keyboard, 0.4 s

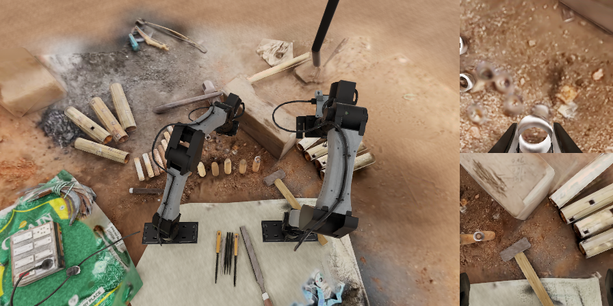R 272 662 430, 1 89 45, 100 0 -2, 98. L -17 942 604, 3 96 26, 97 3 -24, 25. Camera 1064, 0 89 46, 100 0 0

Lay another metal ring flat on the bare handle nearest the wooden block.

L> d39 r20 s87 e20 x7
